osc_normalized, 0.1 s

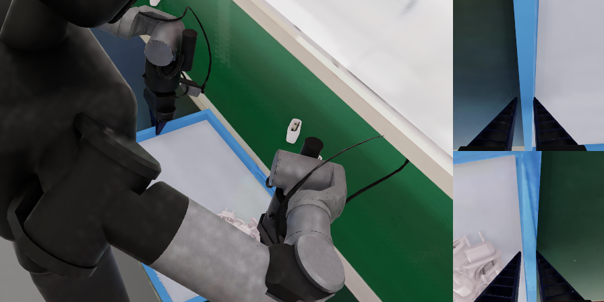R 289 -190 17, -14 2 -99, -10 -100 -1, 24. L 261 296 24, -14 3 -99, -10 -100 -1, 25. Camera -44 -566 955, 34 56 -75, 85 -52 0

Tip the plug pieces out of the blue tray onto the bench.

[0.002, -0.001, 0.000, 0.000, 0.000, 0.000, 1.00, 0.000, 0.000, 0.000, 0.000, 0.000, 0.000, 1.00]
